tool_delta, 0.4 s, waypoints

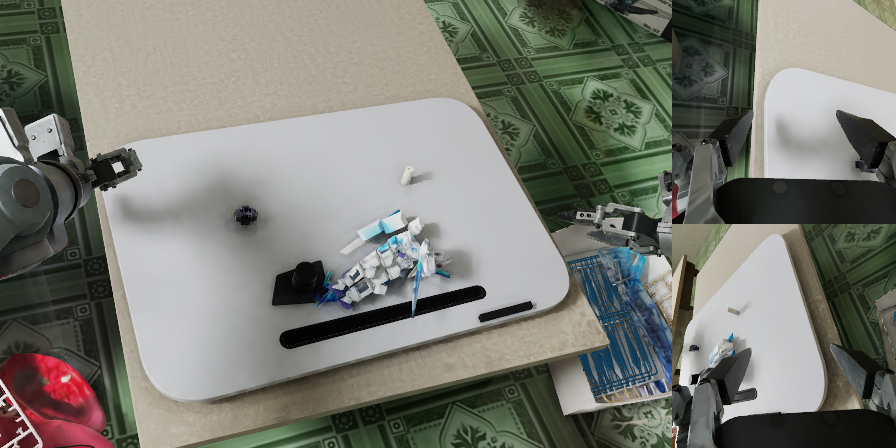R 463 779 587, -56 67 49, 80 58 12, 84. L -165 785 600, 16 69 71, 85 -46 26, 84. Camera 873, 13 81 57, 99 -16 0

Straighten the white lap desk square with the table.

R503486480501500500499 L510510474500501501499
